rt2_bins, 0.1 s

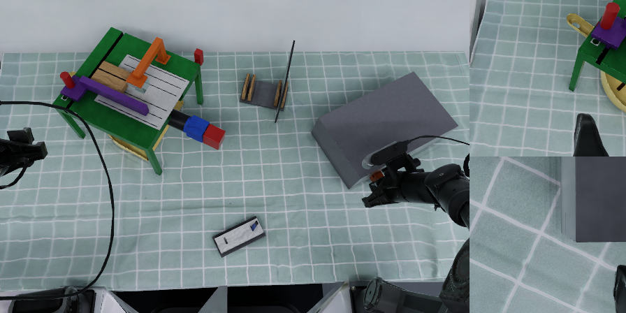R 244 -340 52, 29 16 -94, 45 -89 -1, 0. L 248 330 307, 71 11 -70, 14 -99 -2, 44. Camera 0 2 847, 37 -3 -93, -1 -100 3

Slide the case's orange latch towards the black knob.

0 129 127 129 128 127 127 255 128 128 128 128 128 128 142
